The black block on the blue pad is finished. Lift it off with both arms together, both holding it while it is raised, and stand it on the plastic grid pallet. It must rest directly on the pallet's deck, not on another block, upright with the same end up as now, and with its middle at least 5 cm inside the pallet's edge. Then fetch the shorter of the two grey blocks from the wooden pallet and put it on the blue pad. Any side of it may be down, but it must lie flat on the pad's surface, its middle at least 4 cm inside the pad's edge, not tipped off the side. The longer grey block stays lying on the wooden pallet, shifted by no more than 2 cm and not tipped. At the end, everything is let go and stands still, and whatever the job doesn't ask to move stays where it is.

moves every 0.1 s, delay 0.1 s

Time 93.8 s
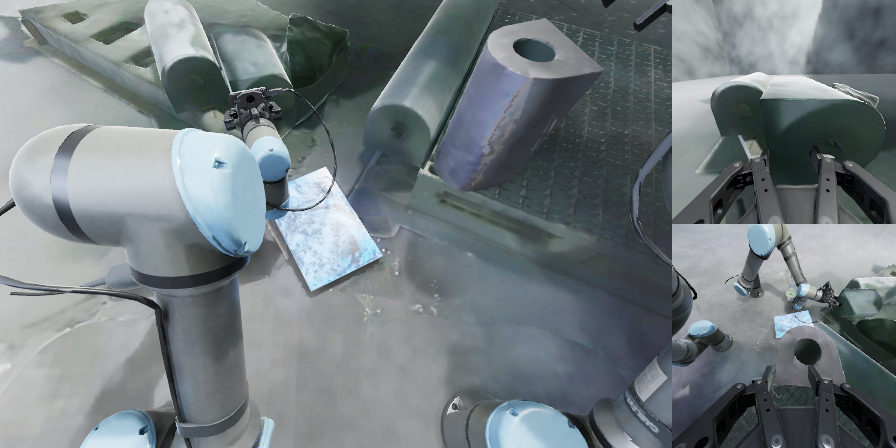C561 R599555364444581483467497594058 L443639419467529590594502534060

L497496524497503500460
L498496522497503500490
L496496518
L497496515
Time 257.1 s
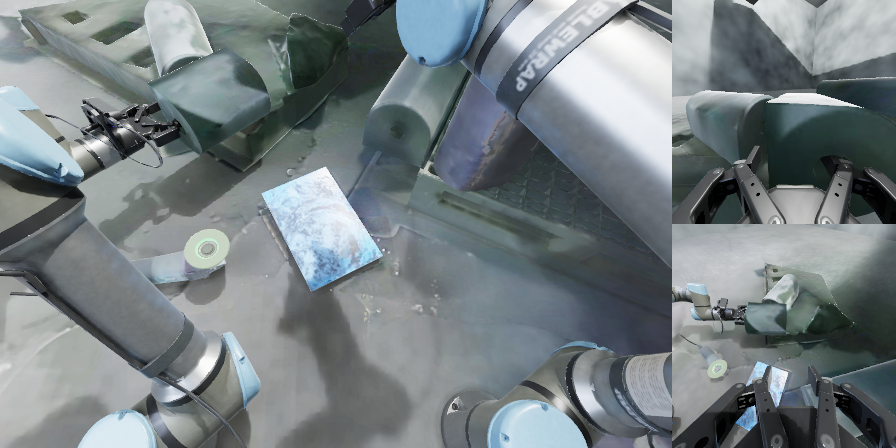C561 R509565377450575544566500575058 L401634408556514582583500444088

L500500501
L500501500
hold
hold
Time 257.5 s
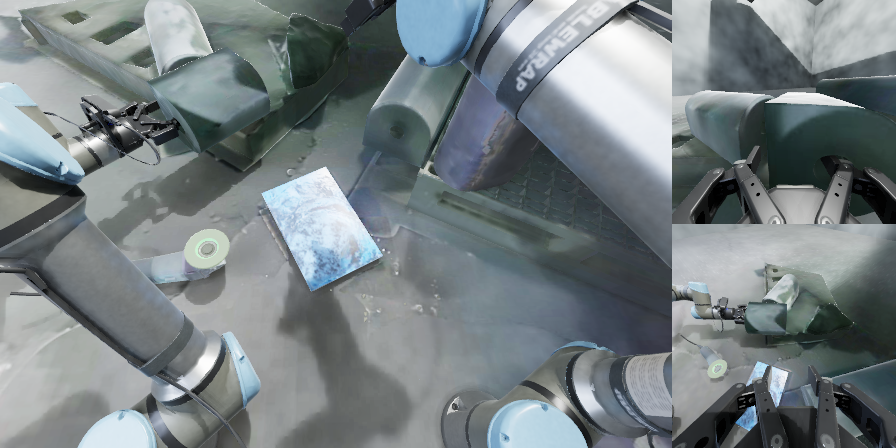C561 R509565377450575544566500575058 L401634409556515581582500443088

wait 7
L501500500
L500500501500501499500
L499500502
L499500502499502499500
L498501502
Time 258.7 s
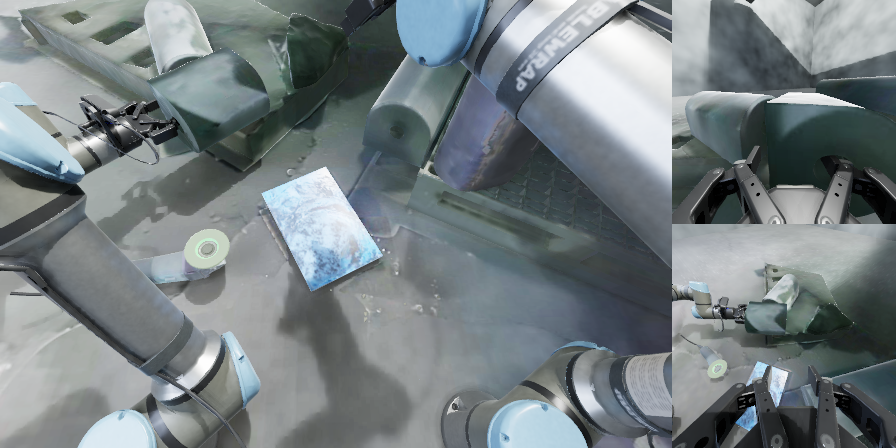C561 R509565377450575544566500575058 L400634410557514581582500443088

L498501502499502499500
L498500502
L498500503500502499500
L498500503
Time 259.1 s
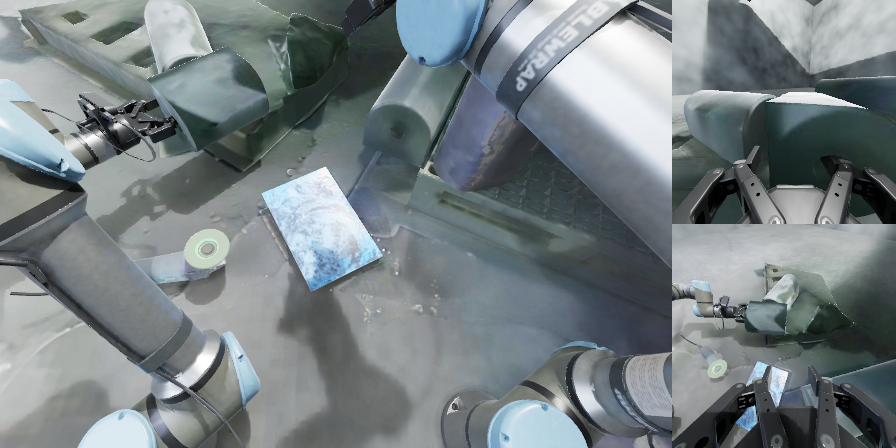C561 R509565377450575544566500575058 L399634411558515580581500441087

L499500503499502500500
L499500502
L499500503499502500500
L499500503
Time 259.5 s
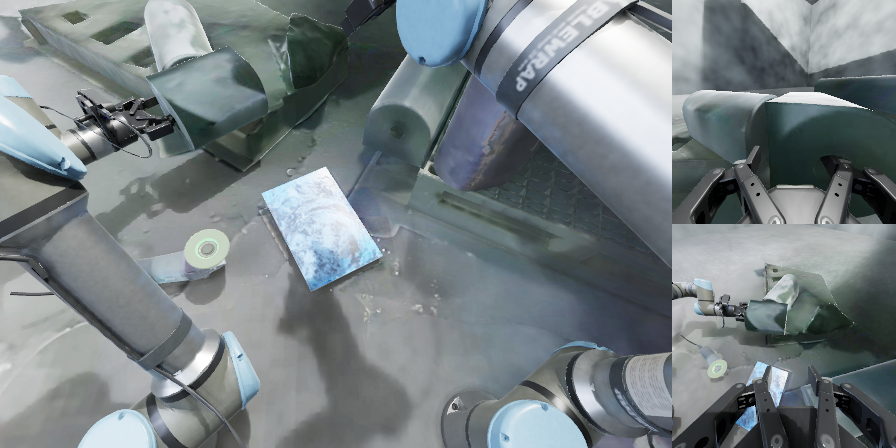C561 R509565377450575544566500575058 L398634412559516579580500440088

L499500503500502499500
L499500503
L499500503499502499500
L499501503
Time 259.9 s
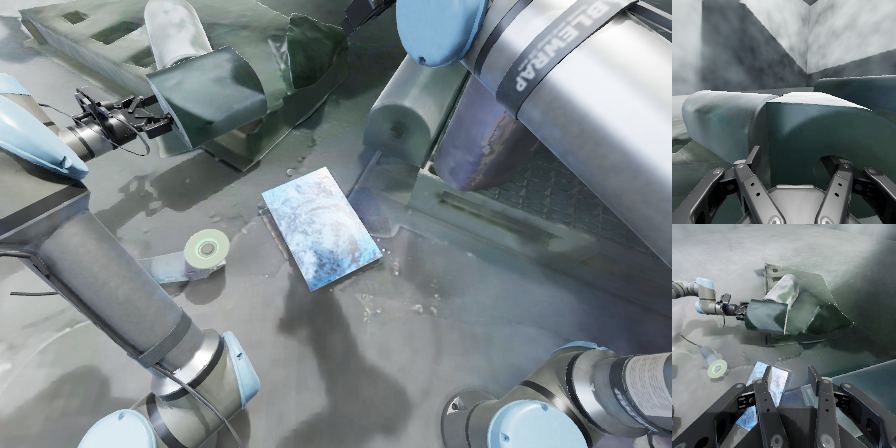C561 R509565377450575544566500575058 L397634414560515578579500439088

L499500503499502499500
L499500503
L500500503500503499500
L500500503
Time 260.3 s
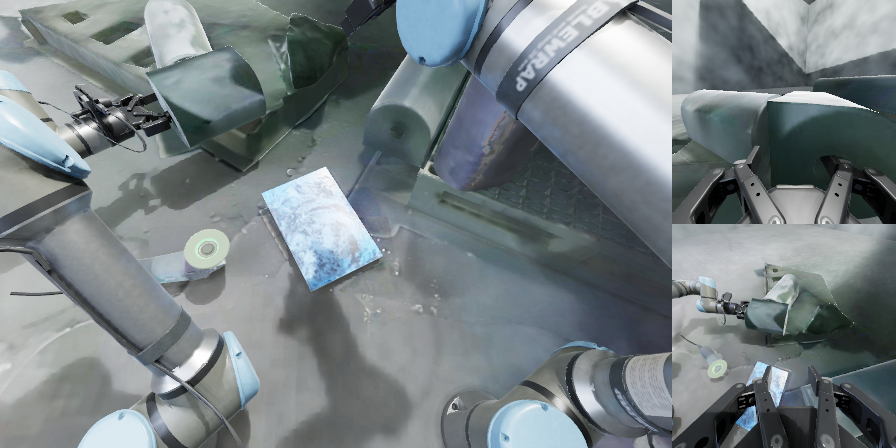C561 R509565377450575544566500575058 L396634416561516577578500438088

L500499503
L500499503
L500500503499502499500
hold
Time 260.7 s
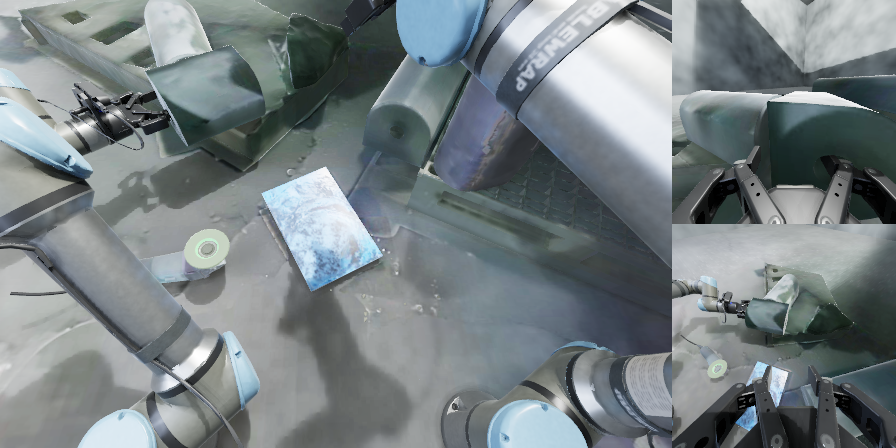C561 R509565377450575544566500575058 L395634417562516577578500437088

L501500501
L502499501
L501499502
hold
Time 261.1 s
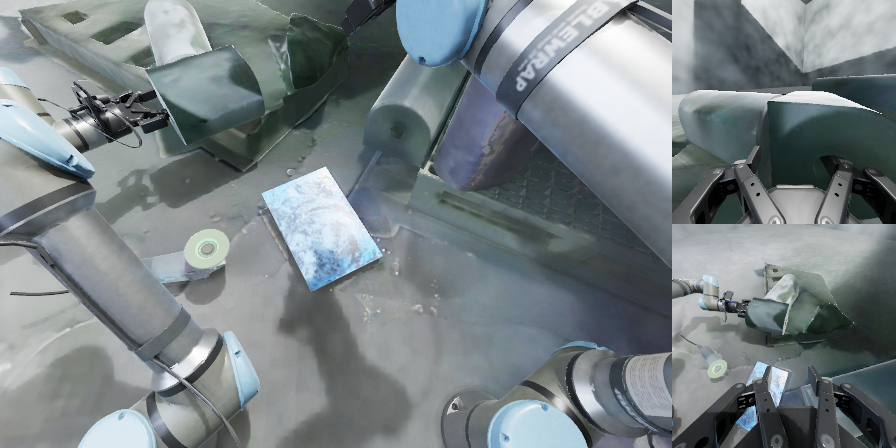C561 R509565377450575544566500575058 L394634418563516576577500436088

L502500501499502499500
L502500501
L501499501
L502499500
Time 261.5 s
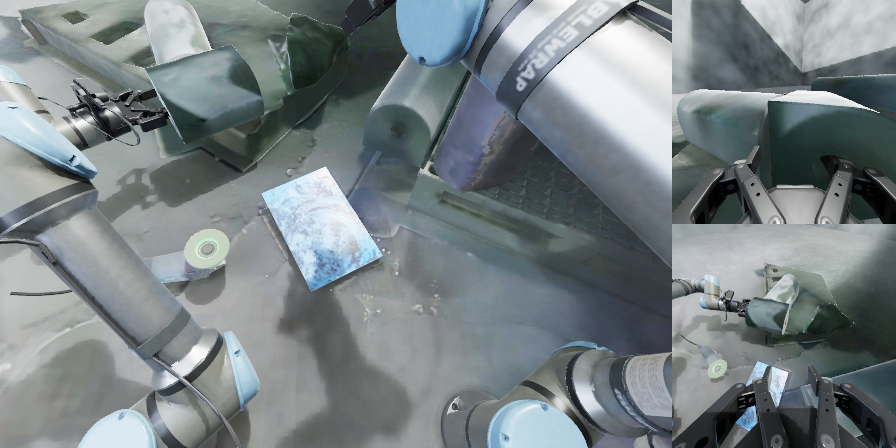C561 R509565377450575544566500575058 L394635419564517575576500435087

L502499501
L501499501
L501499502
L502500501500502499500
